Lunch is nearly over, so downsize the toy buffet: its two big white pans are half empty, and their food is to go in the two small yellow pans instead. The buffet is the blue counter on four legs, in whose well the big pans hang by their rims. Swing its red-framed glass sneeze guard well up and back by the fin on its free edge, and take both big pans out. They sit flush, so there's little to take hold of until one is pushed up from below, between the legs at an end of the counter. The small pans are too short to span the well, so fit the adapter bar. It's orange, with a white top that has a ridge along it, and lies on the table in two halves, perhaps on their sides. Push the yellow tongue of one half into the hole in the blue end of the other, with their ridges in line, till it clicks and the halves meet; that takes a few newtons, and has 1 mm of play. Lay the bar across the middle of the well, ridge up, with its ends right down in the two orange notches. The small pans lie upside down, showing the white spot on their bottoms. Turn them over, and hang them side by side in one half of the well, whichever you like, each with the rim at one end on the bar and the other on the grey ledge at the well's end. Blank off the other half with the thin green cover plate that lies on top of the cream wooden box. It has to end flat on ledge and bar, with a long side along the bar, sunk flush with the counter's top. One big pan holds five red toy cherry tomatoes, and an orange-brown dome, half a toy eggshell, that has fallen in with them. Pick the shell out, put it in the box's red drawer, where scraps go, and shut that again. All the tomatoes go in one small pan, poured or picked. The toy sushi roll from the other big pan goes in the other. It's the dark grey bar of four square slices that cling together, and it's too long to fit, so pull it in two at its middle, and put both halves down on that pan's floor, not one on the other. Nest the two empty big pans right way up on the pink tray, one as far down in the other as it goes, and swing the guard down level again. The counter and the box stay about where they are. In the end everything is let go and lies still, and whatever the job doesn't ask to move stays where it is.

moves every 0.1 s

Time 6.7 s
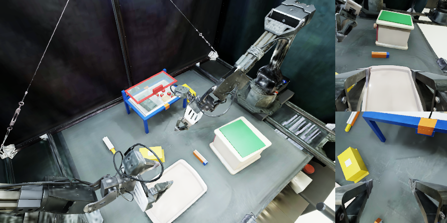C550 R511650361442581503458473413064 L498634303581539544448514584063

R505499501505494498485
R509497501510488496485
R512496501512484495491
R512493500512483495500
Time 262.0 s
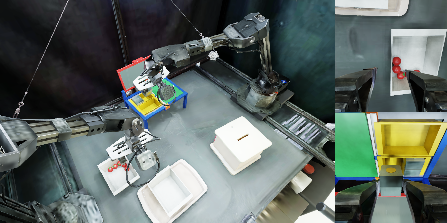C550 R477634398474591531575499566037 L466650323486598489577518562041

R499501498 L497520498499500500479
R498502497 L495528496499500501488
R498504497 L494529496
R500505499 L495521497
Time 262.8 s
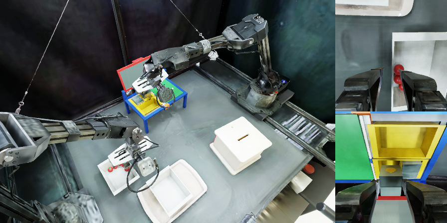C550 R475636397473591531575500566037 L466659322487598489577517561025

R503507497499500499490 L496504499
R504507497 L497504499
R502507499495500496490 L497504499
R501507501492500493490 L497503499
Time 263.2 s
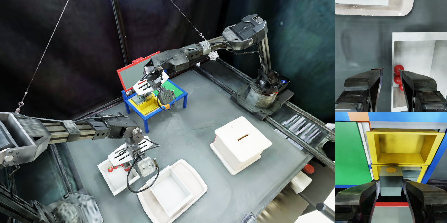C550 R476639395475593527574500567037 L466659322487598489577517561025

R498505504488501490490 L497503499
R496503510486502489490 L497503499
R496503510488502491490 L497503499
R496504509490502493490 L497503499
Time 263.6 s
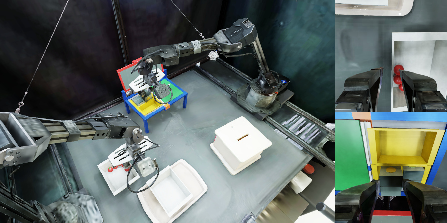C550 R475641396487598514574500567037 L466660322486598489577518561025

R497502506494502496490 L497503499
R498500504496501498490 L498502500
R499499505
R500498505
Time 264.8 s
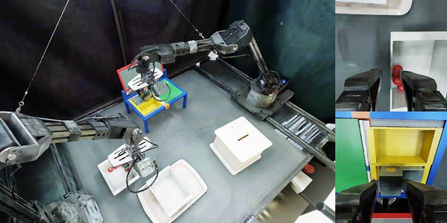C550 R475642397490599510574501567037 L465660322486598488577519561025

R500498504
R500498504
R500499504
R500499504
R500499504
R500499504
R500498504
R500498504
R500499503
R500499503
R500499503
R500499503
R500499503
R500499502
R500499502
R500499502501501500514 L501499500500500500475
R500499501501501500509 L500500500500500500475
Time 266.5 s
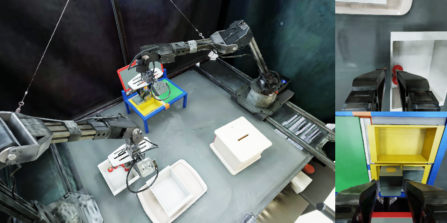C550 R475642398490599510575500567041 L465660322486598488577519561007

R500498501500501501507 L500500500500500500488
R499498499
R500499498
R501499498
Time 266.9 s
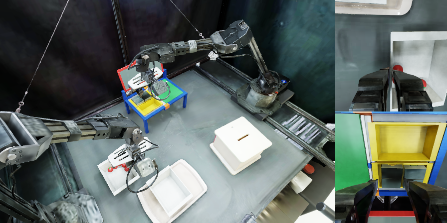C550 R474642398490599510575500566045 L465660322486598488577519561002

R501499498
R501498498
R502489497 L501483500
R503479495 L501467500
R503470494 L502454502
R501462494 L504449504
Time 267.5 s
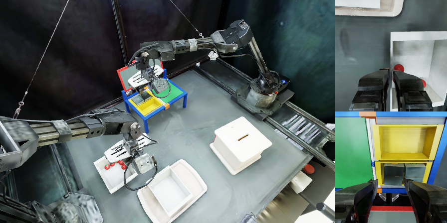C550 R476638398492599511575499566045 L464651321484598487576520561002

R505467497498505505500 L507457515502497493499
R509473500497511507500 L511465527503494487499
R509481500497512508500 L510474530503492487499
R510485504496513507500 L511475531503491486499
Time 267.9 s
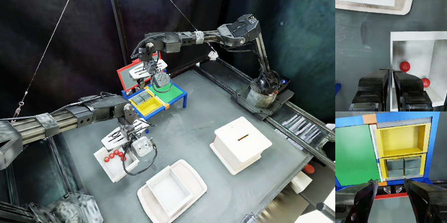C550 R478631399487599509582506556045 L466641328496599488574511567002

R511485505495514508500 L513473533504492485499
R511487505496513507500 L512475531504493486499
R511486504496513507500 L511475532504492486499
R512487504496514507500 L513473534504491485499
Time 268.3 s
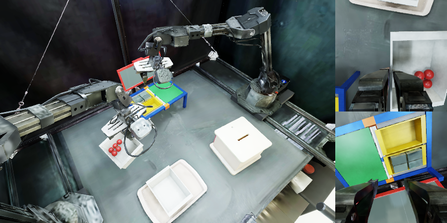C550 R482627401481598507590514541045 L469633337513599492568498573002

R511488503496512507500 L511476531504492487499
R511488504496513507500 L511476532504492486499
R511488505495515508500 L513473534504492485499
R510489503496513507500 L511476531503493486499
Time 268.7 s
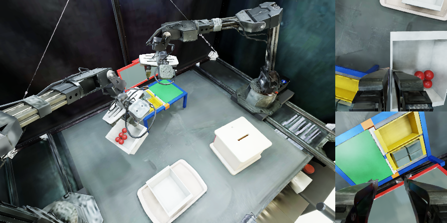C550 R485623404474596506594523525045 L472626347528596497559486579002

R511489504496513507500 L511474533504492486499
R512489505496514507500 L512473534504491485499
R510489504496513507500 L511474532504492486499
R510489505496513507500 L511474533504492486499
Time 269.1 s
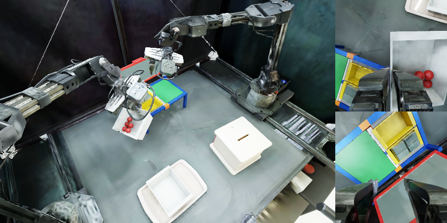C550 R489620406468595507595531508045 L475620357542591502548475584002

R512490505496515507500 L512472535504492485499
R510492505496513506500 L511474531504492487499
R510491505496513507500 L511476535504492486499
R512491506496515507500 L512476538505491484499
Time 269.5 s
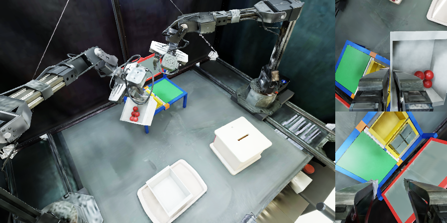C550 R493617408462592508592538490045 L478614367555583509536467587002

R510491505497513506500 L510479533504492486499
R510492505497513506500 L510482536505491486499
R511492506496514507500 L513484540505491484499
R510493505496512506500 L511486536504492486499
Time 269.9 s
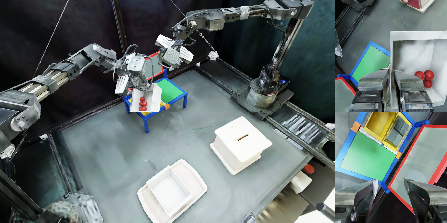C550 R497613411457590511585544473045 L481611379566573517522460589002

R510493505496513506500 L510487537504492486499
R510493506496514507500 L511488539505491485499
R509493505497513506500 L511488536505492486499
R508494504497512506500 L512492529506494487499
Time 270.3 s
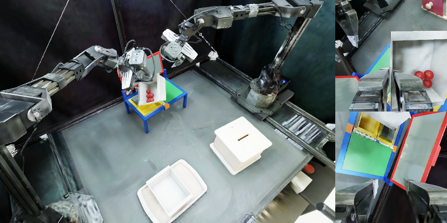C550 R500610414452587515576549458045 L484612390574563525508455589002

R508496504497511505500 L513494523507496487499
R507496503497509505500 L513495520507498488499
R505497501497508504500 L511496516505498490499
R503498501498506503500 L508496511503498492499
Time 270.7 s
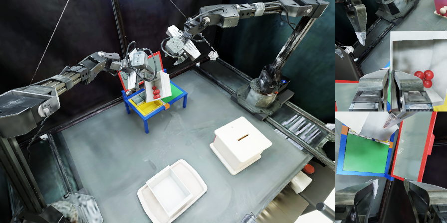C550 R503607415449585518568552448045 L488613396580553530501449586002

R504500501498506502500 L504493507503498495499
R505499501498507503500 L502491504502499496499
R505499502498507503500 L501491502
R504498502498507503500 L501491502
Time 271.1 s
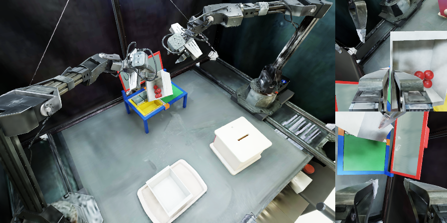C550 R505606417448583520562553441045 L489614397581550531500448585002

R504498501498507503500 L500491502
R503500500498506503500 L500491502
R501501499499503502500 L500491502
R499504498 L500491502
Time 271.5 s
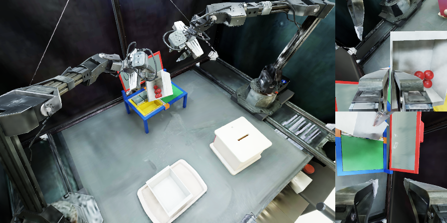C550 R506604418447582522556554437045 L489614397581550531499448585002

R498504497 L500490502
R498504497 L501492501
R498504496 L500492501
R498504496 L501493501
R498504496 L500492501
R498504496 L500493501
R498504496 L500492501
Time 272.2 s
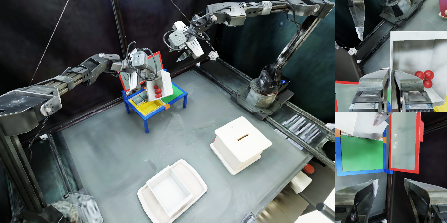C550 R506604418447582522556554437045 L489613397581550531499448585002

R498504497 L500492501
R499504497 L500492501
R499503497 L500492501
R499503497 L500492501
R499503497 L500493501
R499503497 L500493501
R499503497 L500493501
R499503497 L500493501
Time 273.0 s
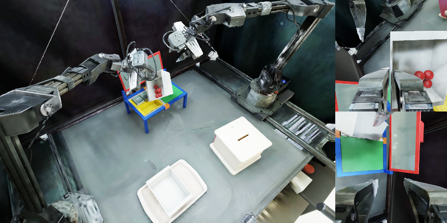C550 R506605418447582522556553436045 L489613397581550531499448585002

R500502498 L500493501
L500493501
L500493501
L500493501
L500493501
L500493501
L500493501
L500493501
L500493501
L500493501
L500494501
L501495501
L500496500
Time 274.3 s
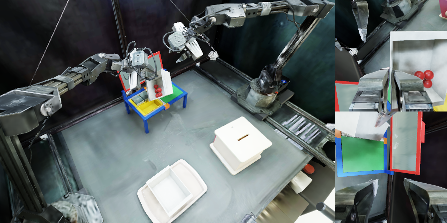C550 R506605417447582522556553437045 L489613397581549532498448585002

L500495500
L501500499503500497499
L501504499506500494499
L500509497506500492499
L498511496504499492499
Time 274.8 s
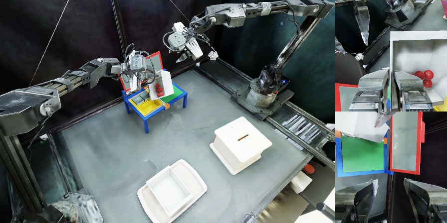C550 R506605417447582522556553437045 L489613397585541534496441581002

L497508496502499493499
L497506495501499494499
L496505495501500494499
L496505495501500494499
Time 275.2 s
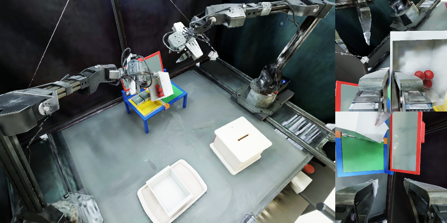C550 R506605417447582522556553437045 L488614397587533537490438578002

L496504495501500495499
L497505495500500495499
L497504494500500495499
L497504494500500495499
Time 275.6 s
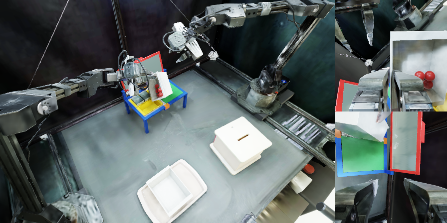C550 R506605417447582522556553437045 L487614397589527538486436576002

L496505495500500496499
L497504495500501496499
L497504495500501496499
L497505494500500496499
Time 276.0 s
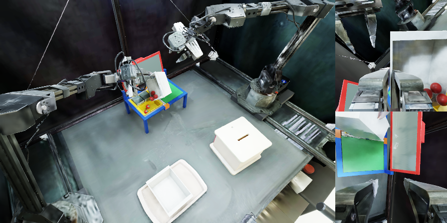C550 R506605417447582522556553437045 L485613396590521539483435574002

L496507493501500496499
L494506493501500495499
L494505493501501494499
L493505493501501493499
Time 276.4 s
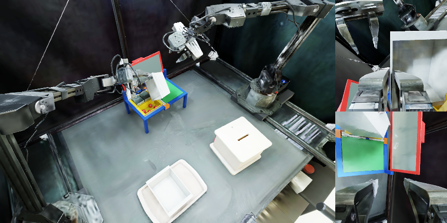C550 R506605417447582522556553437045 L483612395591514540480432571002

L495507493500501494499
L497509494499500497499
L500511495
L501511497497501500499
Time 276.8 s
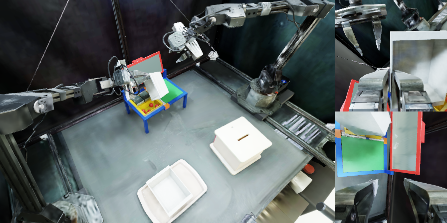C550 R506605417447582522556553437045 L482612394591510540477432569002

L501511497497501500499
L502510496497501500499
L501510497
L501510497
L501510497
L501511497497501500499
L501511497497501500499
L501510497
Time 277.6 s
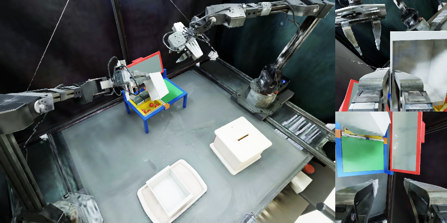C550 R506605417447582522556553437045 L482612394591510540477432570002

L501509497
L501509497
L501508497
L501508497
L501507498
L501506498
L501506498
L501506498
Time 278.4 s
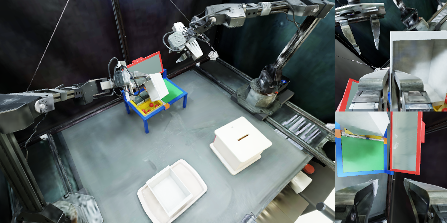C550 R506605417447582522556553437045 L482613394591510540477433570002

L501505498
L501504498
L501502499
L501502499
